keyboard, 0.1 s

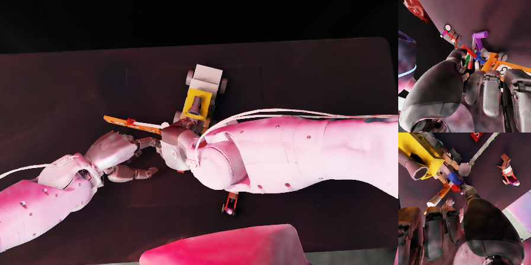R -29 796 140, 10 90 43, 97 1 -26, 37, tips -54 -65 200, -50 -112 201, -28 -75 101, -8 -76 93, 11 -84 84. L -108 855 109, 70 71 -9, 20 -8 98, 35, tips -49 74 196, -48 119 196, -28 79 97, -7 80 91, 12 87 82. Camera 946, 0 98 20, 100 0 0

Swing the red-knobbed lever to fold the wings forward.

R> z2 L> f3 i1 e1 x1
